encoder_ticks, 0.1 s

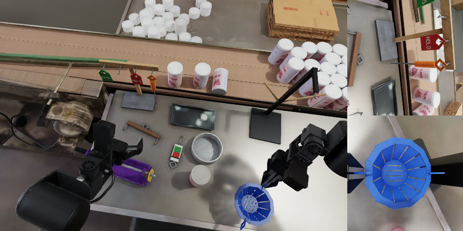R joints -61 -70 82 -103 -8 -31 84, 271 -257 116, -45 25 -86, 50 87 -1, 3. L joints 22 13 10 -161 22 79 4, 355 226 173, 80 -12 -58, -16 -99 -2, 107. Camera 156 37 785, 42 6 -90, 14 -99 0
1359,1251,2977,874,1955,1694,3000,3,2301,2192,2161,216,2303,2952,2095,107

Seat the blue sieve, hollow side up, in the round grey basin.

1319,1223,2940,776,1882,1886,2986,0,2301,2192,2161,216,2303,2952,2095,107
